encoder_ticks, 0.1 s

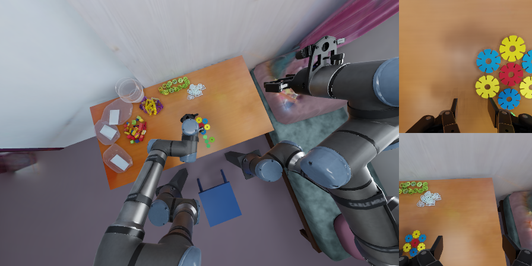R joints -73 -54 -111 -76 81 17, 378 -368 432, 50 0 -87, -3 -100 -1, 88. L joints -115 -99 -127 -44 90 -25, 339 1 40, 0 0 -100, 0 -100 0, 48. Camera 249 -14 890, 9 -3 -100, -35 -94 -1
1221,1439,781,1178,2974,2239,88,743,923,598,1545,3074,1763,48

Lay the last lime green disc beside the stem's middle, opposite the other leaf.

1221,1439,781,1178,2974,2239,88,844,1103,402,1562,3075,1864,48
